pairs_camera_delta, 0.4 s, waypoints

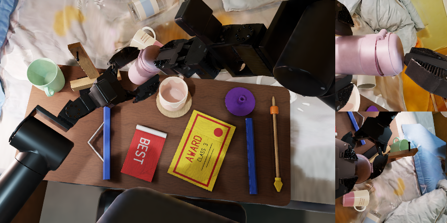R -12 -124 649, -66 -10 75, 40 -88 24, 0. L -47 -128 757, 73 -55 41, 55 82 14, 64. Camera 925, 0 -26 -97

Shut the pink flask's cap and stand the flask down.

R: position x=-1 y=+2 z=+8 rotation rx=-0.2 ry=+0.2 rz=-0.1 | L: position x=+0 y=+0 z=+0 rotation rx=+0.1 ry=+0.0 rz=+0.0 grip=-42
